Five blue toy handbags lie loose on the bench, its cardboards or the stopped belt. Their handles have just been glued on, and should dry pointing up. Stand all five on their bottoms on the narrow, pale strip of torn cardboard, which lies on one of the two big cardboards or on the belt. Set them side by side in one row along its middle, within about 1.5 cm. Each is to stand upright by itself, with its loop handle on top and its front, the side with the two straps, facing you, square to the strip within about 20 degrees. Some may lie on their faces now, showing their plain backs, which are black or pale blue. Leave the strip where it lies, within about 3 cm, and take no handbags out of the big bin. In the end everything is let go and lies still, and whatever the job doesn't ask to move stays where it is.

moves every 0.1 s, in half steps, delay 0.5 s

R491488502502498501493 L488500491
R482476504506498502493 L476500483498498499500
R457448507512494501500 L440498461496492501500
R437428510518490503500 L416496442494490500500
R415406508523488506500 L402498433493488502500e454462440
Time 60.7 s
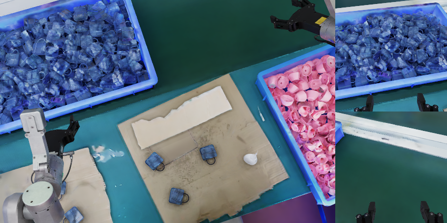C574 R577730388448557563577500564070e612707268 L431736312486558580598499518070e444726185

R405396506527486509500 L402498433493488502500e451456437
R395394497526486511500 L425500449495492503500
R395396491524486512500 L452500469498494501500
R392398479521486516500 L479502484
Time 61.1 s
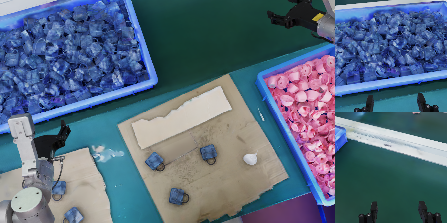C574 R570721389445552565574495567064e610708269 L421736305484560578598499521070e441724180

R395398476521486516500 L495500495e478480488
R393402465518486517500 Le472478488
R393404457516486519500
R394410447511486522500
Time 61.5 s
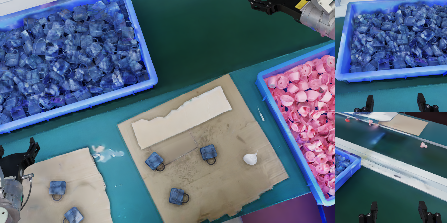C574 R551701389436536567569488572064e604709272 L406736295479562575596500527070e434718172

R394414441508486523500
R395424429504488524500 Le475478491
R395434418498488522500 Le470474490
R399456407490488522500 L497504497
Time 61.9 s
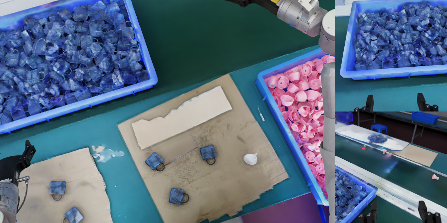C574 R530682382426520565563487576064e595712274 L405735294478562575596500528070e432715170

R403474400482490522500
R415510392471494515500
R426536389464496511500 Le475476493
R449570395458502501500e453528421 Le471472492
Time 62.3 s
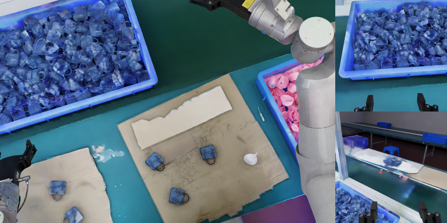C574 R510667369420506559559495581064e582715273 L405735294478562575596500528070e430714169

R468592402456506493500e529524446
R490606413461508483500
R506630415457510474500e597512478
R522652409455512465500e591508470 Le478478496
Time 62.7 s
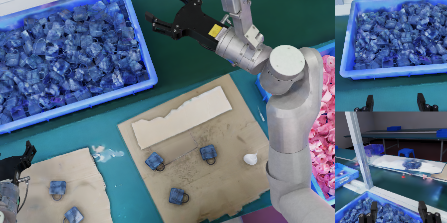C574 R493668349417509555556516581064e570720264 L405736295479562575596499528070e428712168

R536666402453514460500e573510457 Le476476496
R552668400456516457500e558510447
R561662402458514456500e539510438
R570646409462514455500e589490484
